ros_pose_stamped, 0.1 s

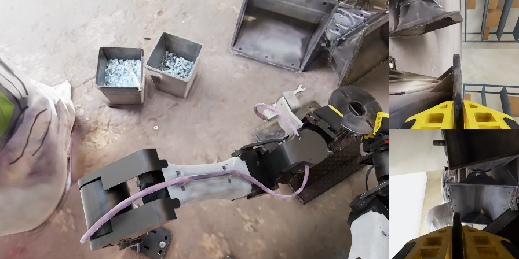R 400 -259 228, 96 27 -10, -12 4 -99, 8. L 365 -157 237, 90 -41 -11, 11 -4 99, 8. Camera 17 30 785, 35 11 -93, 37 -93 3
right_pose: {position: {x: 0.3996, y: -0.2589, z: 0.2284}, orientation: {x: -0.575, y: 0.469, z: -0.385, w: 0.549}}
right_gripper: {position: 0.0080}
left_pose: {position: {x: 0.3648, y: -0.1567, z: 0.2370}, orientation: {x: 0.627, y: 0.406, z: 0.359, w: 0.560}}
left_gripper: {position: 0.0079}

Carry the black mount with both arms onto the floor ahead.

right_pose: {position: {x: 0.4062, y: -0.2729, z: 0.2463}, orientation: {x: -0.575, y: 0.419, z: -0.408, w: 0.572}}
right_gripper: {position: 0.0000}
left_pose: {position: {x: 0.3706, y: -0.1733, z: 0.2478}, orientation: {x: 0.596, y: 0.393, z: 0.390, w: 0.582}}
left_gripper: {position: 0.0000}
